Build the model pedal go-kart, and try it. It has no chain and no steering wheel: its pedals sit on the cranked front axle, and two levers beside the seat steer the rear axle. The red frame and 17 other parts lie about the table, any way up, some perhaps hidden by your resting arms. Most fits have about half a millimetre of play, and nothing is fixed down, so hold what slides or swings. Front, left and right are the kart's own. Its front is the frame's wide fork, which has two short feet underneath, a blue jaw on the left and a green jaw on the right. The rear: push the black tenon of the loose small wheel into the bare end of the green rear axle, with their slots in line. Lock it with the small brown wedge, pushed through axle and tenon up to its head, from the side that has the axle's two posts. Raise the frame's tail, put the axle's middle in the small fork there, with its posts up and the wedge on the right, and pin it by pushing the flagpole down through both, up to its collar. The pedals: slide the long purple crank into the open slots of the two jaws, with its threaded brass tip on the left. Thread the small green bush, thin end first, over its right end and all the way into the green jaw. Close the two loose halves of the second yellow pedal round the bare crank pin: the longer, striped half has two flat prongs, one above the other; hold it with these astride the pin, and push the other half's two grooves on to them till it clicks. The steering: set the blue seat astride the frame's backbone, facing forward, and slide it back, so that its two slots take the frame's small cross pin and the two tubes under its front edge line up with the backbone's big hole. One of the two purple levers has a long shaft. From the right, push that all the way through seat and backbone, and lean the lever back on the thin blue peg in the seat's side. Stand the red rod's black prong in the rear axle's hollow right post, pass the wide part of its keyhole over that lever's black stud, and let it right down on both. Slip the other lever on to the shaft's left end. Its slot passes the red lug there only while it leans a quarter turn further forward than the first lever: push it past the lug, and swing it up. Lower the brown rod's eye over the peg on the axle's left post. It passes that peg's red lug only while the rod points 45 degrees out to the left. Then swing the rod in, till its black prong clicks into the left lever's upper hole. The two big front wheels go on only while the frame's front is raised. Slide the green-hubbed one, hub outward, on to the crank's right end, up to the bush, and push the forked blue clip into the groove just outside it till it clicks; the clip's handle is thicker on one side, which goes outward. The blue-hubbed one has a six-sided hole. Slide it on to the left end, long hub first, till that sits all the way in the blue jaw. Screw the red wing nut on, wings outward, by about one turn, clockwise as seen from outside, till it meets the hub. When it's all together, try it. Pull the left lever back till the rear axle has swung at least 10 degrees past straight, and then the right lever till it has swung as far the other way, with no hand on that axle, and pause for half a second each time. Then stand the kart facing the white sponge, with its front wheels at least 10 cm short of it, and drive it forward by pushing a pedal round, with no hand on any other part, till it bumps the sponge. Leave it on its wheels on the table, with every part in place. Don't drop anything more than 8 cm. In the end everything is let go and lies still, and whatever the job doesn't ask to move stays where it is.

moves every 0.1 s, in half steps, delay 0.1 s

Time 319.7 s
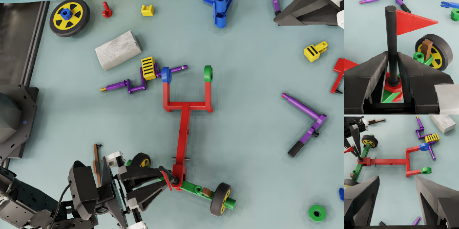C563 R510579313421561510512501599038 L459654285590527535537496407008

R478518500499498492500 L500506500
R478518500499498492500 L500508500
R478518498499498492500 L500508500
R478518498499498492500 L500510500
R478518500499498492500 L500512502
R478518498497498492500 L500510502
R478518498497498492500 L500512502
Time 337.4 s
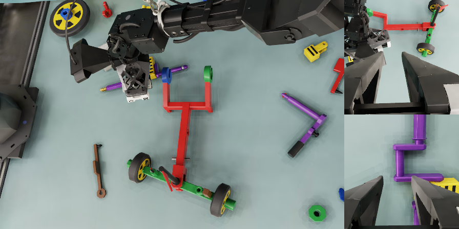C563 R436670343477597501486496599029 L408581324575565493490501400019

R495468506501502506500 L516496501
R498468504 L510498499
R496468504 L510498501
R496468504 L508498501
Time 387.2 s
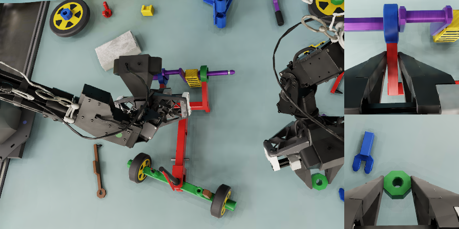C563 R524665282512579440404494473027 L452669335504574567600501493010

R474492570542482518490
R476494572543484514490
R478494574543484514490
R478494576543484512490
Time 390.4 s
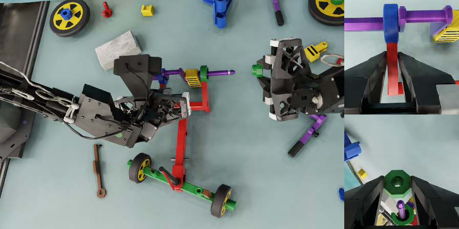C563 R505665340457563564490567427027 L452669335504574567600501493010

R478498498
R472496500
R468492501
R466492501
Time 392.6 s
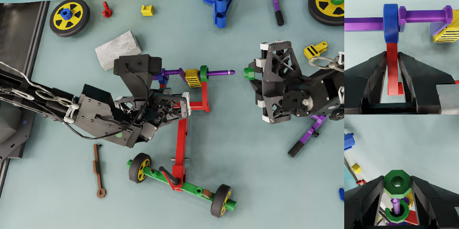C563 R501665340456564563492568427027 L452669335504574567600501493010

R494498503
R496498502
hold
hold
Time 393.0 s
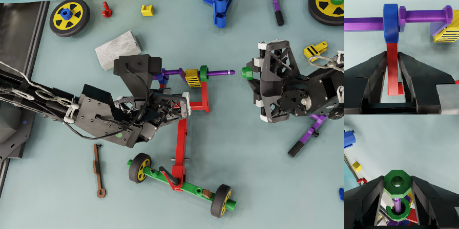C563 R500665340455563563492568427027 L452669335504574567600501493010

R494498503
R490498503500498500490
R488498503
R490500503500496500490
R488500503
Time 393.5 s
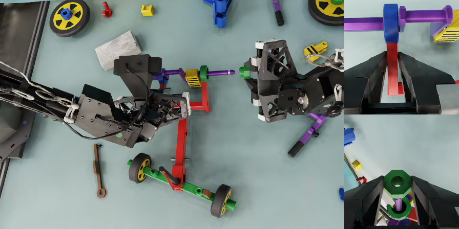C563 R498664340455563563493568427027 L452669335504574567600501493010

R488500501500496500490
R492500501
R496500500
hold
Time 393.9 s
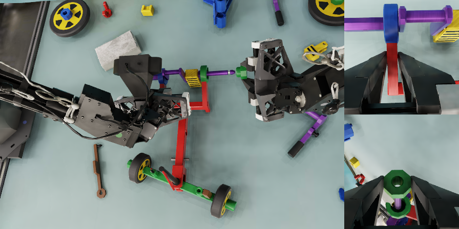C563 R497664340454563562494568427027 L452669335504574567600501493010

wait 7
R498500500
R496500500
R494500501
R494500501
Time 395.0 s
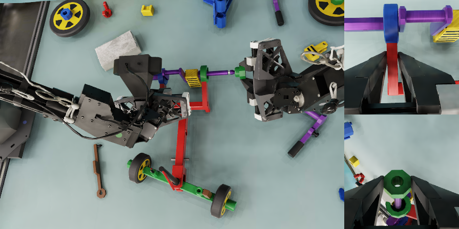C563 R496664340453563562495568427027 L452669335504574567600501493010

R494500501
R496500500
R490500501
R486502501
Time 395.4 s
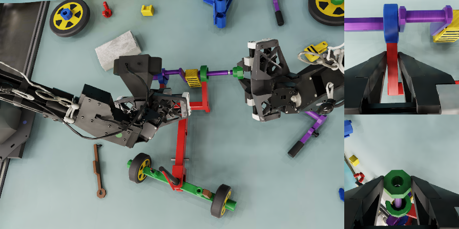C563 R495664341453563562495568427027 L452669335504574567600501493010

R488500503
R494500501
hold
hold
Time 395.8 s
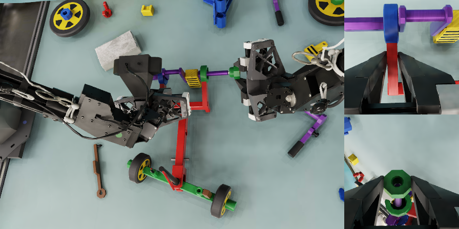C563 R493664341453563562495568427027 L452669335504574567600501493010

hold
R492500501
R484500501
R480500502
R480500504500502498490
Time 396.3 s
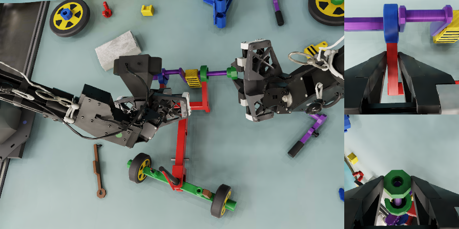C563 R492664341453563562495568427027 L452669335504574567600501493010

R480500502
R480500502
R480500502
R480498502
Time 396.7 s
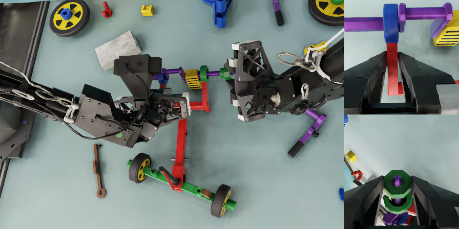C563 R488664341454563562495568427027 L452669335504574567600501493010

R482500504
R482500502500502500490
R486500501
R484498501
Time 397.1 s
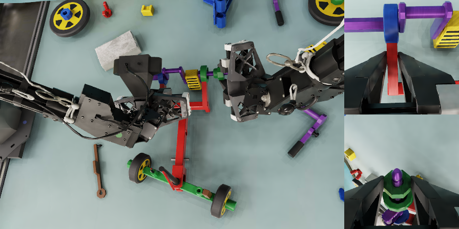C563 R485664342455564563495568427027 L452669335504574567600501493010

R486500501
R486500501
R494500501
hold
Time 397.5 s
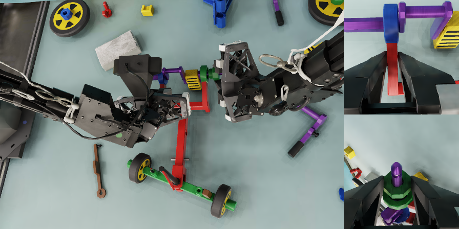C563 R482664342455563563495568427027 L452669335504574567600501493010

hold
hold
R498498500
R498498498
R496500498
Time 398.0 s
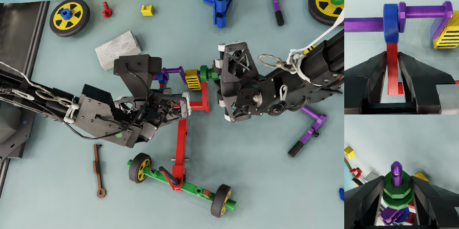C563 R482664342455564563494568427027 L452669335504574567600501493010

R496500498
R494498499
R494500499
R494500499
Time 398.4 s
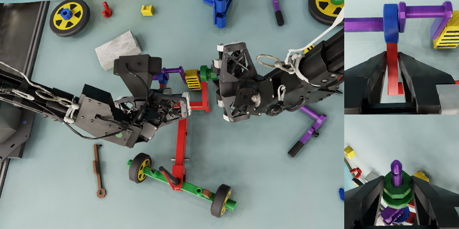C563 R482664342455564563494568427027 L452669335504574567600501493010

R492498499
R490500499
R486498499
R488500499
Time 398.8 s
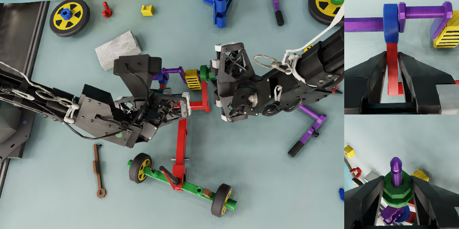C563 R480664342455564563494568427027 L452669335504574567600501493010

R494500499
R496500498
hold
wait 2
R498498498500498500520
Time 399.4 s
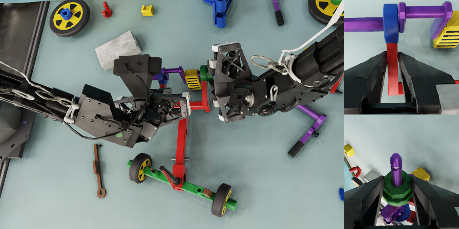C563 R479664342455563563494568427027 L452669335504574567600501493010

R498500498500498500520
R502494496500500502514
R505490494
R507490489
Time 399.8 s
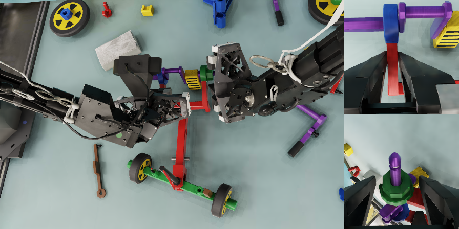C563 R479664342455564563495568427046 L452669335504574567600501493010

R509486487
R512480479
R518476474
R520474472
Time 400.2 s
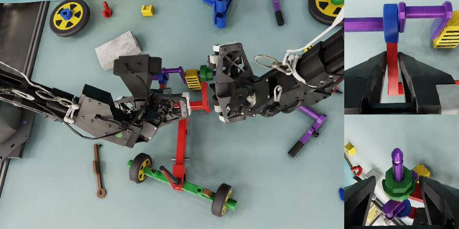C563 R480662341455563563493568427046 L452669335504574567600501493010

R522476472
R516486481
R511492487
R509498493
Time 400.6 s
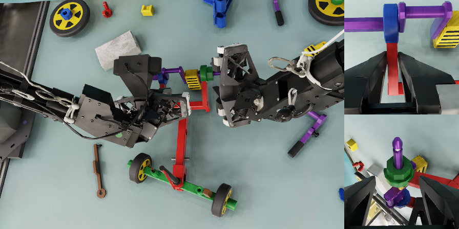C563 R482659337455563563493568427046 L452669335504574567600501493010

R508498495
R507498493
R507498493
R507498493
R507498493
R508500495
R504498496
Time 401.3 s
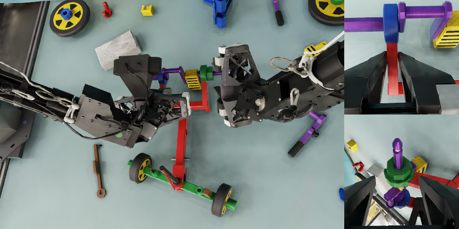C563 R483659337455563563493568427046 L452669335504574567600501493010

R504500496
R504498496
R504498496
R504498496
R504500496
R504500496
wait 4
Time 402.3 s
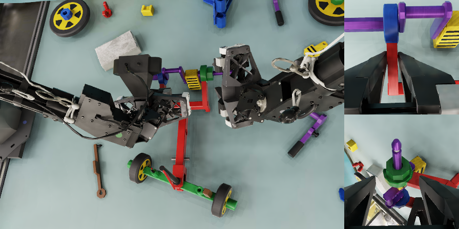C563 R483659337455563563494568427046 L452669335504574567600501493010

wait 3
L500498498500500500514
L500500498500500500512
L500496496500500500509
L501484490
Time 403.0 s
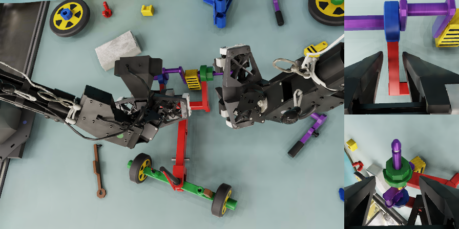C563 R483659336455563563494568427046 L451670335503575567600502493020

L503480488
L505474486
L506466479
L510460471
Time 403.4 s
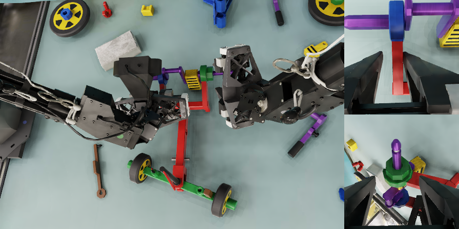C563 R483659336455563563494568427046 L450670335501574567600503494020

L511452465499504494500
L513446463497504492500
L514454471497504492500
L515462483499504492500
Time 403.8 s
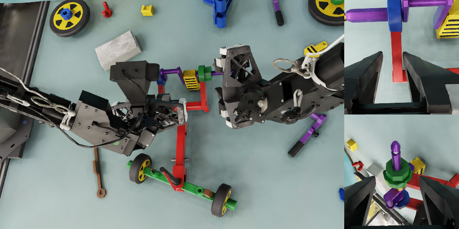C563 R483659336455563563494568427046 L449667331501574567600504494020

L515468489499502492500
L515468489499502492500
L515470489499502492500
L515470489499504492500
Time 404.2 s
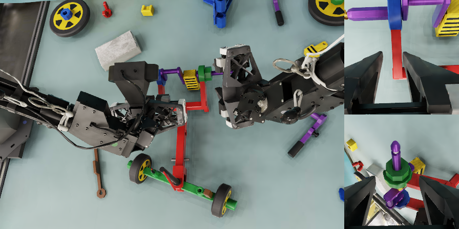C563 R483659336455563563494568427046 L449666331501574567600504494020

L513472489497504492500
L515470489497504492500
L513472489499502492500
L513472491499502494500
L513472489499502492500
L513474489499502492500
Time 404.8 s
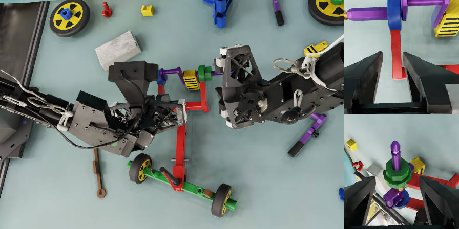C563 R483659336455563563494568427046 L449666331501574567600504494020

L513474491499502492500
L513474489499504494500
L513474489499504494500
L513474489499502492500
L513474491499502492500
L513474489499504492500
L513474489499504494500
L507472483500502498500
L498470478500500500500
L503444484499510508500
L509418491497520514500
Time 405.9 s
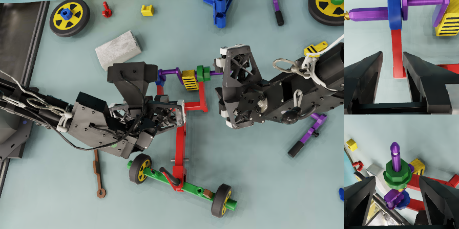C563 R483659336455563563494568427046 L448665330499574567600508494020

L517402509493528517508
L516402523494530519508
L515422533494530519509
L513438537494530519505
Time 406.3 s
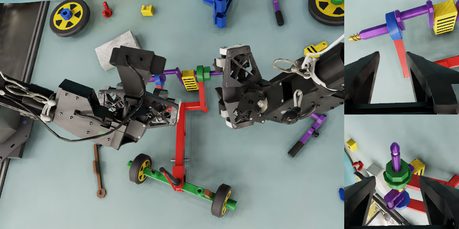C563 R483659336455563563494568427046 L449654332498575566594524475028

L513454535494532521506
L513460533494534519500
L511466533494534519507
L509470533496534518505
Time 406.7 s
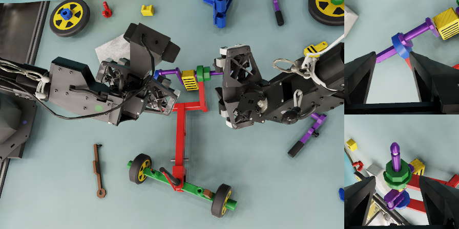C563 R483659336455563563494568427046 L450650338498577564581539455036

L507476534496534520507
L505480536496534520505
L505482536496534520505
L503484536496534518500
